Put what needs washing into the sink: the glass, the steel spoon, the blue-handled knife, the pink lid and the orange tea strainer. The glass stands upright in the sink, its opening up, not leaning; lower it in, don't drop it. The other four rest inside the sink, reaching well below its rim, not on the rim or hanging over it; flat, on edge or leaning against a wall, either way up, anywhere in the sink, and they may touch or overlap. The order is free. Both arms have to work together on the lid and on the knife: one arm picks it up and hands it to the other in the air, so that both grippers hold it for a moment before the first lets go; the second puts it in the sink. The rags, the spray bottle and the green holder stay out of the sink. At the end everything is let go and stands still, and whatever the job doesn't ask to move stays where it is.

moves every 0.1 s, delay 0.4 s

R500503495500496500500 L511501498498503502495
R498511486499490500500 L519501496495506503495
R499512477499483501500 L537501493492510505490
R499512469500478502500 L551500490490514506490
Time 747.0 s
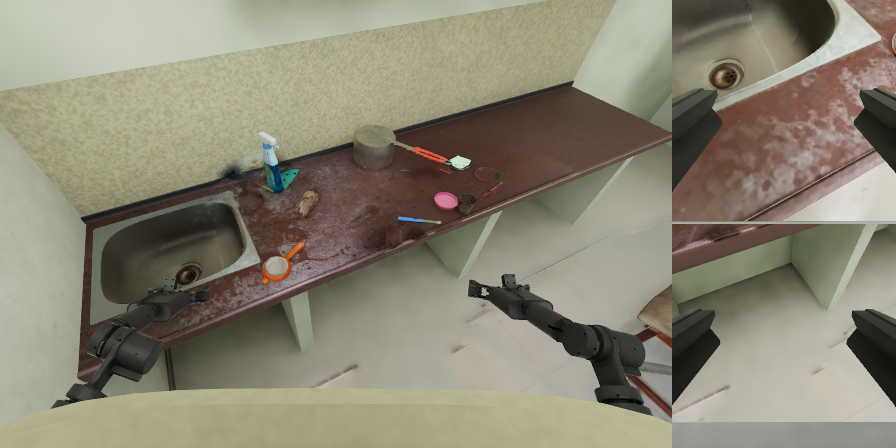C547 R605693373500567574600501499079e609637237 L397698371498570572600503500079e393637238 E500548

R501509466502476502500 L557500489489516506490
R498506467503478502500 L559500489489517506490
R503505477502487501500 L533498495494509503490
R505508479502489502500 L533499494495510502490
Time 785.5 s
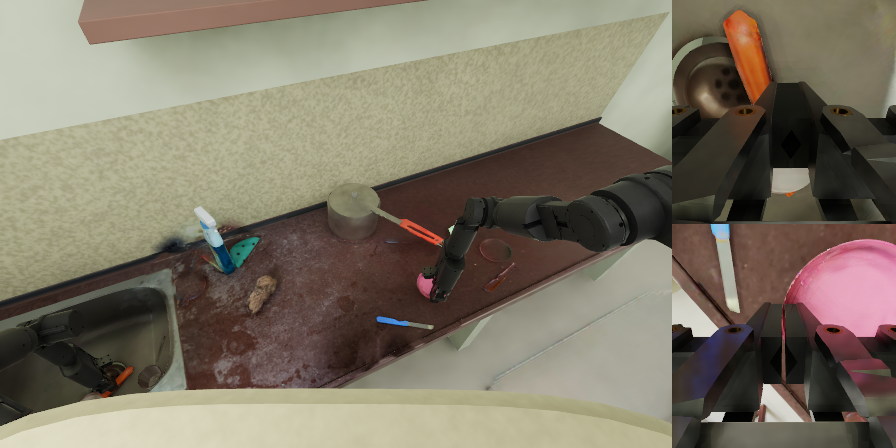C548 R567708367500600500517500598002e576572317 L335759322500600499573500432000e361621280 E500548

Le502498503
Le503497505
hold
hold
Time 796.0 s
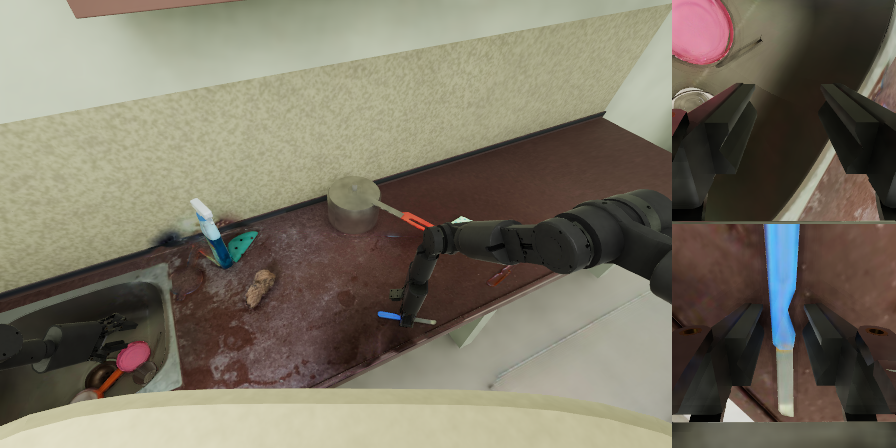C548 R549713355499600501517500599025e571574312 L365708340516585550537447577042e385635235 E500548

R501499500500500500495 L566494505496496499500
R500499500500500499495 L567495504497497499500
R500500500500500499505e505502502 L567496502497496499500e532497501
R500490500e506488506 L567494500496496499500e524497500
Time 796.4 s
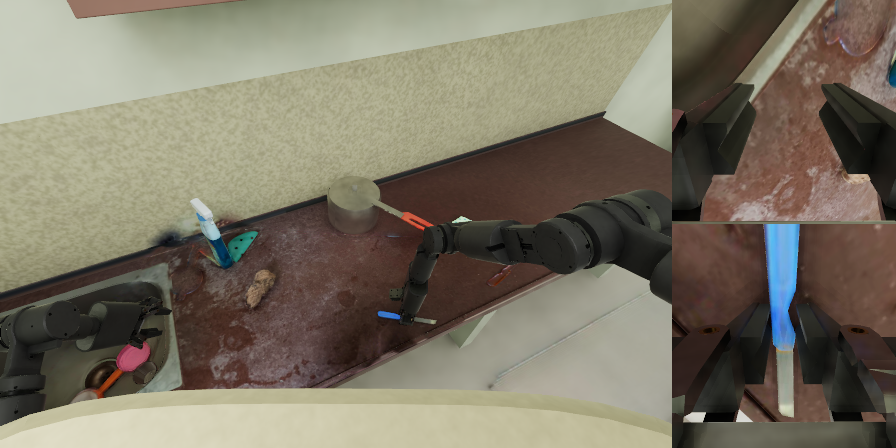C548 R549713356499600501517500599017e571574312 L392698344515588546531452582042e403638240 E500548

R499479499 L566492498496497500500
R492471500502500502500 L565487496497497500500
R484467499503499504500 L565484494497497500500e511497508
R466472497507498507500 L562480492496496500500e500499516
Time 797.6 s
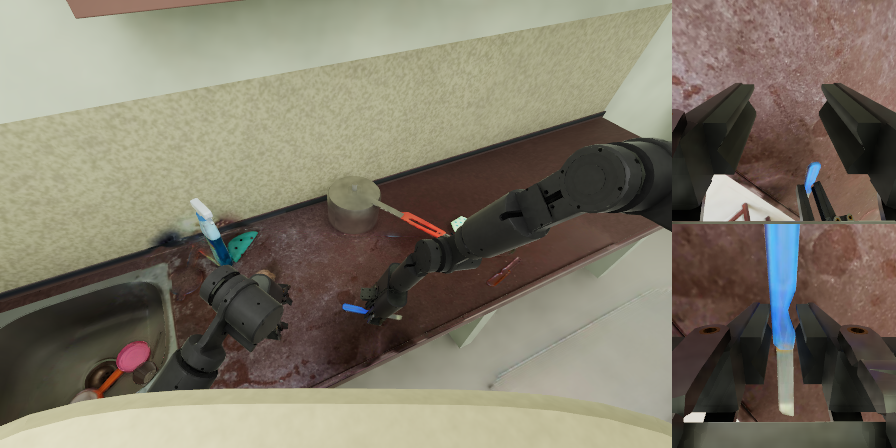C548 R520696351478595521514482597017e568552314 L473677340511593534512465593042e434632257 E500548

R474496493505498504500
R487497497503499502500
R497499500 Le494500503
R500500500 Le494500503
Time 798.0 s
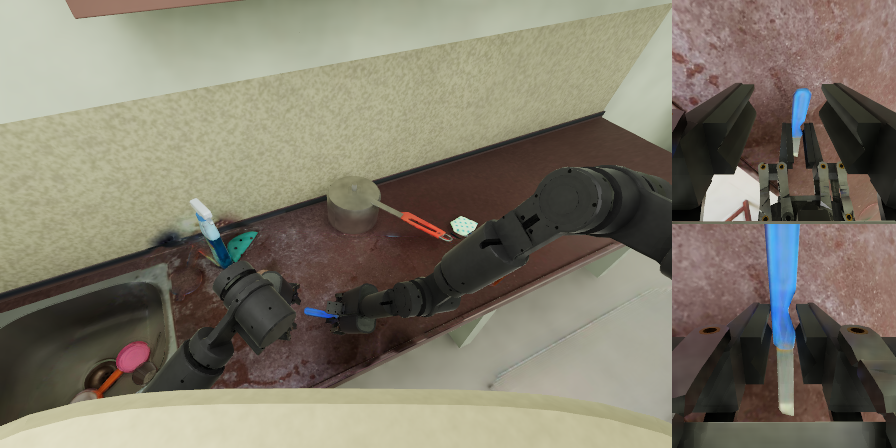C548 R496694346462586534513468594017e564557312 L477675338510594533511466593042e432631263 E500548

hold
hold
hold
L500508505
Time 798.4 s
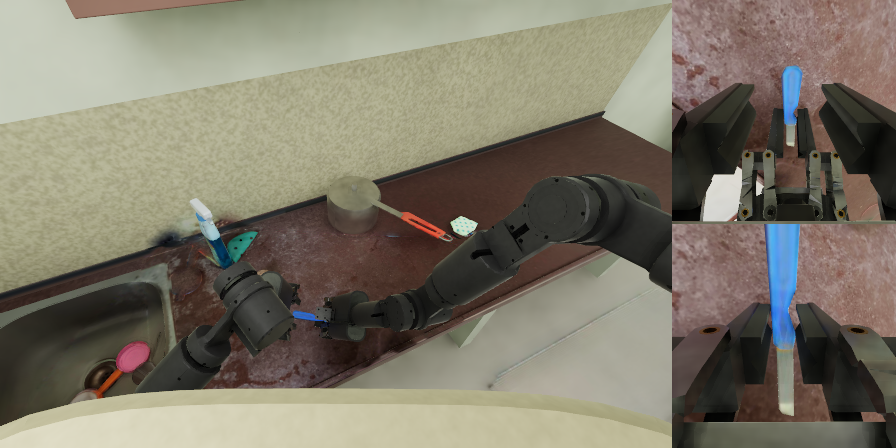C548 R491693344459584537512465593017e561559311 L477675338510594533512466593042e430631265 E500548

L501517509
L502523511501500499500e481501509
L503526512e478501512
L501523510500501500494
L501518507500500500494
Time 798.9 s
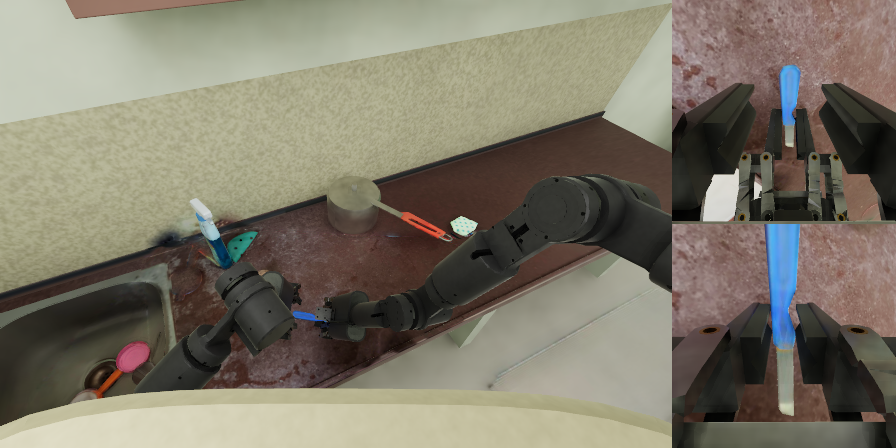C548 R491693344459584537512465593017e561559311 L477677339510594533512466593042e428631266 E500548

L501509503500500500489
L500502501500500500489e496499505
L500500501500500500489e496499505
L500499500500501500489
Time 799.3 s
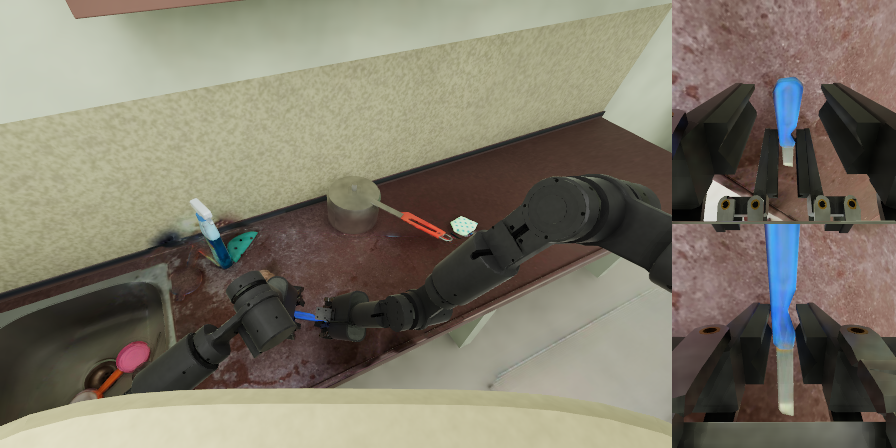C548 R491693344459584537512465593017e561559311 L478687344511593534512465593039e422632269 E500548

L500499500500500500489
L500500500500500500490
L500500500500500500490
L500500500500500500494
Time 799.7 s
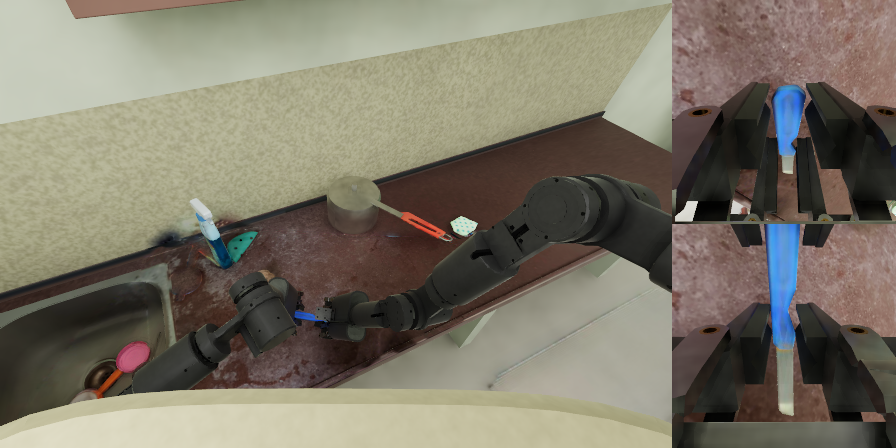C548 R491693344459584537512465593017e561559311 L478689344511594533512465593022e421631269 E500548

L500500500500500500494
L500500500500500500494
L500500500500500500504
hold
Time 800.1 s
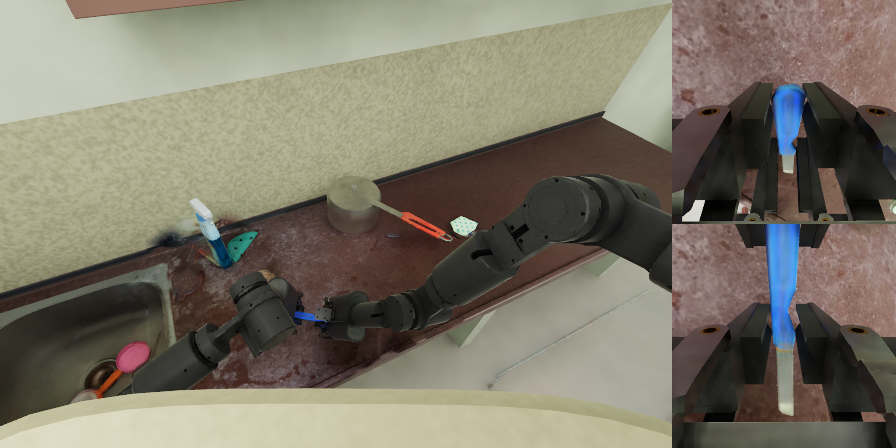C548 R491693344459584537512465593017e561559311 L478689344511594533512465593019e421631269 E500548

hold
R500500499500500500526
R500500500500500500526
R505490496500500500520 L490495501500506503500
R509480491500500500505 L480490501501513507500e480496515
R520471491e522472510 L462486502501523512500e466494521
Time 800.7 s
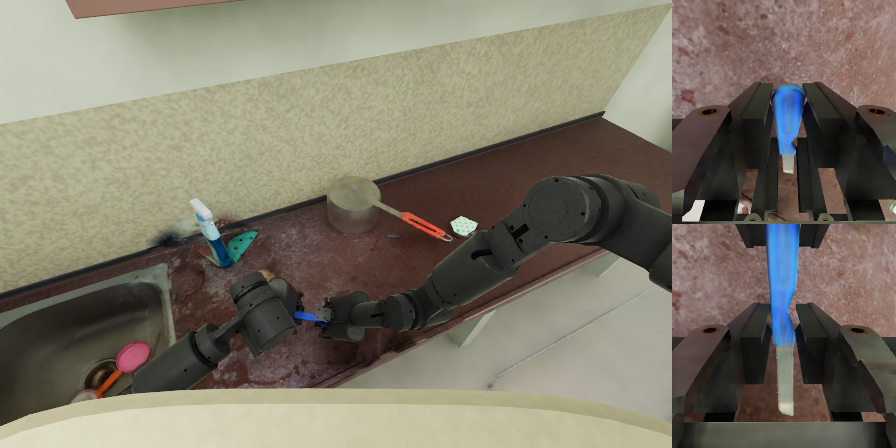C548 R491693344459584537512465593019e562558311 L478689344511594533512465593019e420631270 E500548

R530465492e533468513 L447484503500532516500
R544472495 L439485505499535518500
R553479496 L436487505499537518500
R543488498 L434491505498538517500e454487510
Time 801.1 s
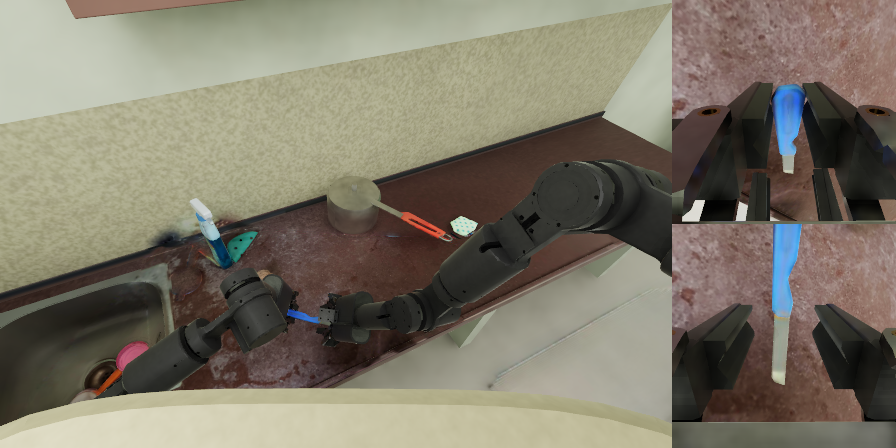C548 R494688341459584536512465593041e564553312 L472686344509594532529467590019e414630274 E500548

R529494499 L434494505496538518500e458486505
R515497499 L436497504495537517500
R504499500 L436498505495538516500
L435504505494538516500
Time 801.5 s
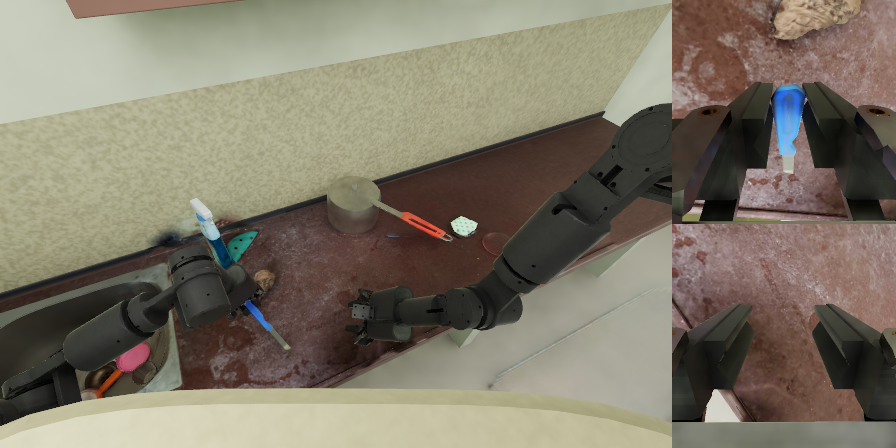C548 R512677338459584536513466593041e580543317 L445680346500596529580483558019e393624283 E500548

L436510505493537516500e461480495
L438517505492536514500e469486490
L441524503491534513500
L444531503491532512500
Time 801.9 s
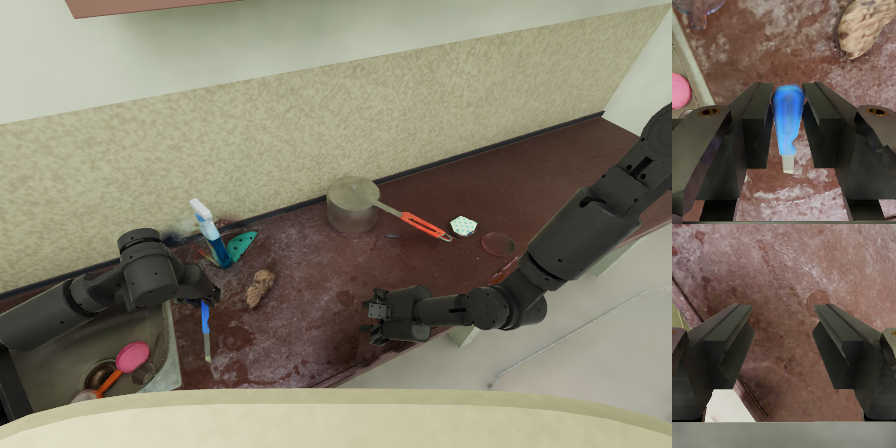C548 R518676338459584536513466593041e587542318 L418680347491597524600509501019e373615285 E500548

L448535503491531511500
L450538503491530511500e493502490
L453541504491528510500e500510490
L458546502491526508500
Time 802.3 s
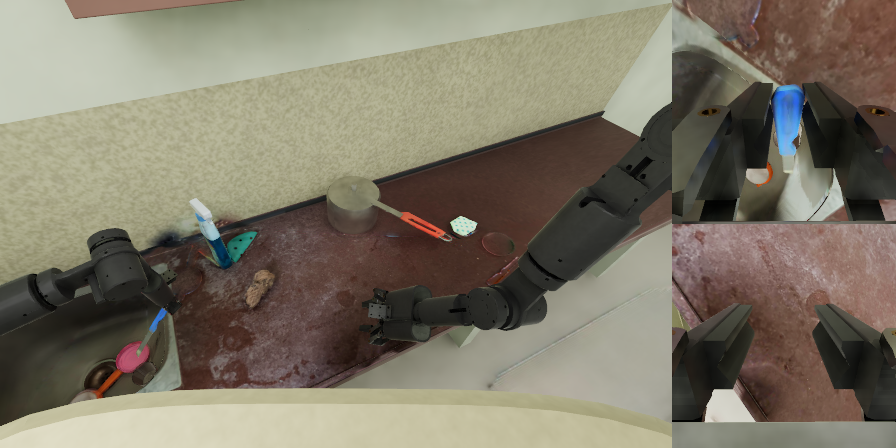C548 R518676338459584536513466593041e587542318 L392688349482597519580525445019e359607283 E500548

L459547502491525508500
L461547503491524508500e515513501
L464548503491523507500e523518502
L469549502492519505500
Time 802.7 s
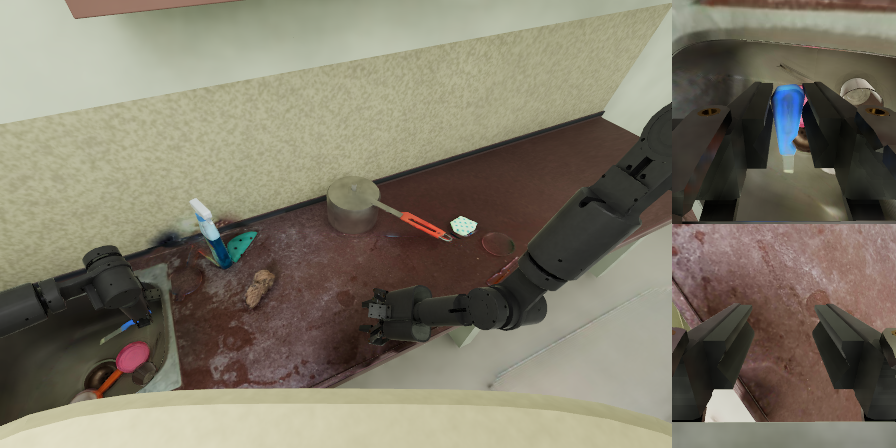C548 R518676338459584536513466593041e587542318 L370706350474596515541525412019e356606281 E500548

L473548502493517504500
L485541503496510503500
L495536501499503501500e558507525
L501525501500502500522e538510515
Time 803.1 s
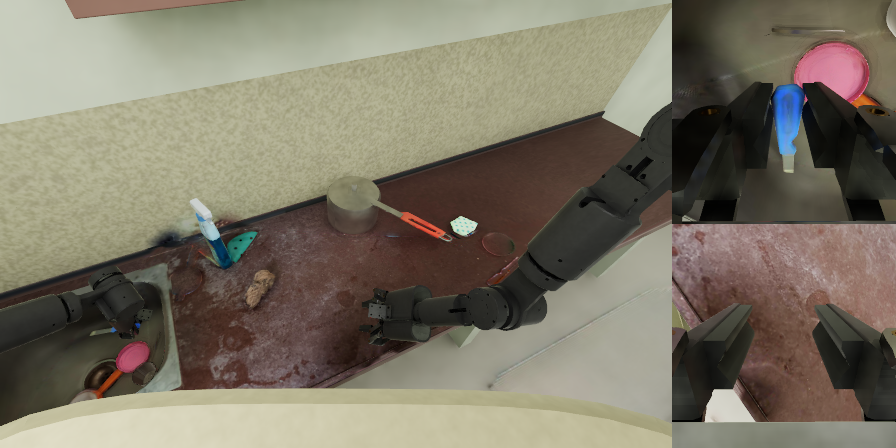C548 R518676338459584536513466593041e587542318 L353728351469594511503513401019e363611283 E500548

L506517501500500499522
L501510501500500500517
R500502500 L500504500500500500505
hold
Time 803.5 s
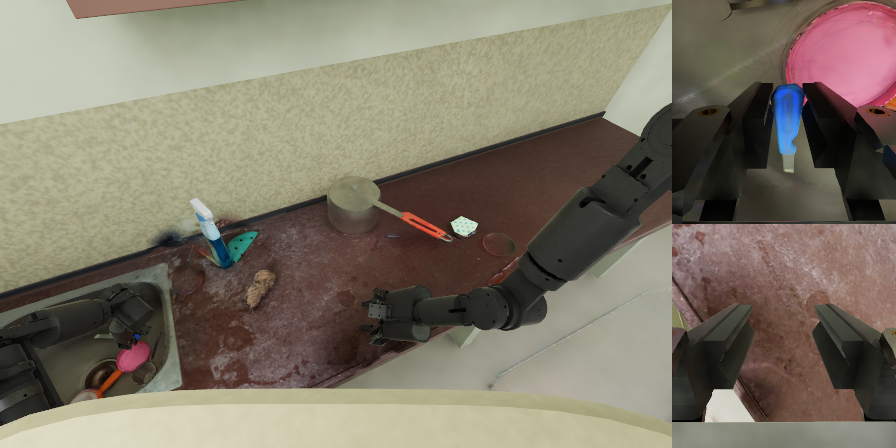C548 R518676338459584537513465593041e587542318 L346745351466594510489507401021e380614291 E500548

hold
hold
L504490499
L508479498
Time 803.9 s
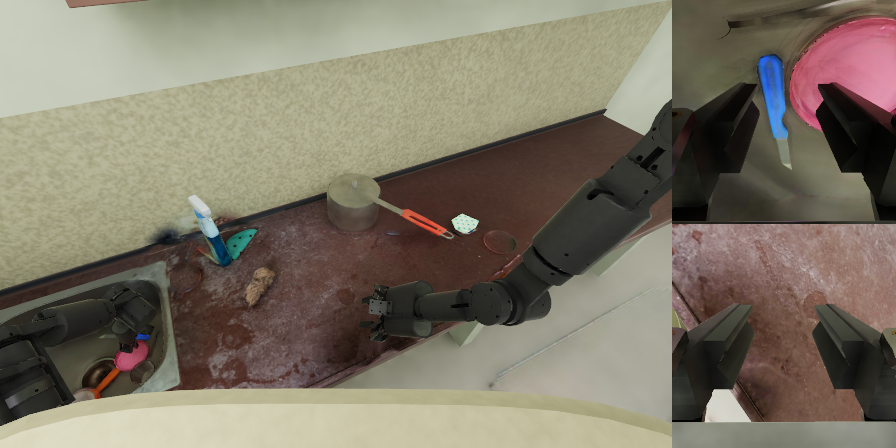C548 R517672339460583538513465593041e585538317 L346744354467594511488508401038e380614293 E500548

L505462495
L503448494
L506442493501500500500
L511440491
L521449485501501499500
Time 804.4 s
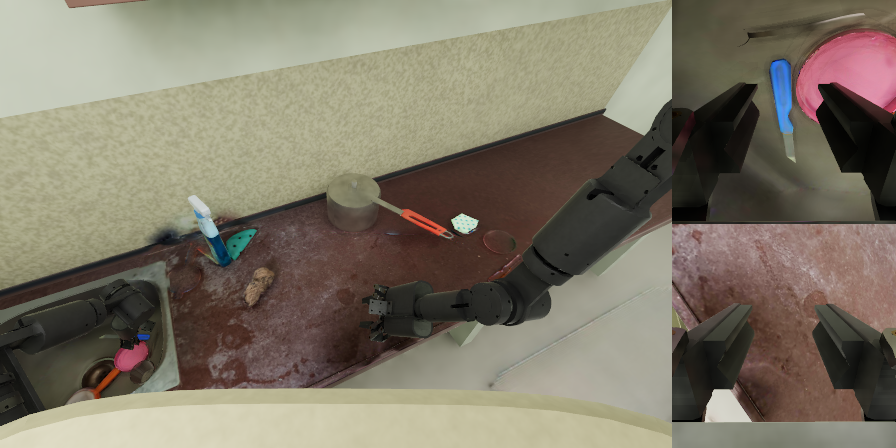C548 R517672339460583537514465593041e585538317 L349737354468594511489508401038e370614288 E500548

L530458481
L525475483e496504491
L519487488e502508493
L511495493
